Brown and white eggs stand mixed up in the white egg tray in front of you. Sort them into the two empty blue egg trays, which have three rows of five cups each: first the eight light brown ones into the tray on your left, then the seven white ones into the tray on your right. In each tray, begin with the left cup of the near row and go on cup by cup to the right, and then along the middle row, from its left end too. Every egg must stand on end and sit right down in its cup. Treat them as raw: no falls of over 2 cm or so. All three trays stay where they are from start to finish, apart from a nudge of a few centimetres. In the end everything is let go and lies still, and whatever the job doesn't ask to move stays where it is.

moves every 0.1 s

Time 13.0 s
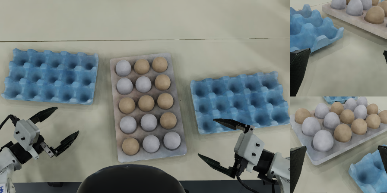C570 R529661283414527544544494590082e563646217 L447674296571524566569494428082e430657224

L507489502502508498461
L514477504504517496461
L530472511502522498474
L541476516498521501494
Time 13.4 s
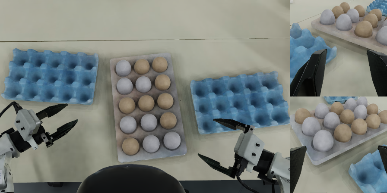C570 R529661283414527544544494590082e563646217 L452667300582520553555497417043e427656232

L550484519494517506500
L552491520493514509500
L552497520491507513500
L551500521490502517500
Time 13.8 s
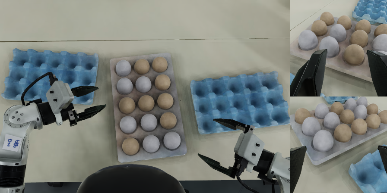C570 R529661283414527544544494590082e563646217 L471661308587532539542496409043e427653247

L551501520489500519500
L549503520489499520500
L549505520489498520500
L547506519489498520500
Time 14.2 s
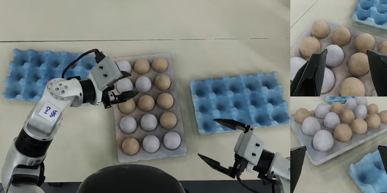C570 R529661283414527544544494590082e563646217 L487659314579550534541497409043e433649264

L544508521487493522500
L542510521486489525500
L528519517486482524500
L513528513487477522500
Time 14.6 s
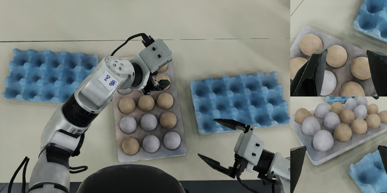C570 R529661283414527544544494590082e563646217 L506661320558575531552495415043e456638280

L500528510488474518500
L496520510490474515500
L496509505493483509500
L500503500496493503500
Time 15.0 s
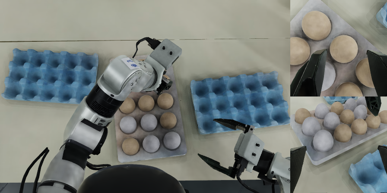C570 R529661283414527544544494590082e563646217 L506669322536587534573496431043e466635281

L501496501
L502494502
L502494502
L503494501
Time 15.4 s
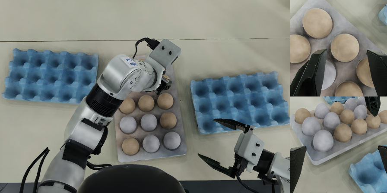C570 R529661283414527544544494590082e563646217 L505669322536587534574496432043e466635281

L502494502
L502496501
L501498500
hold
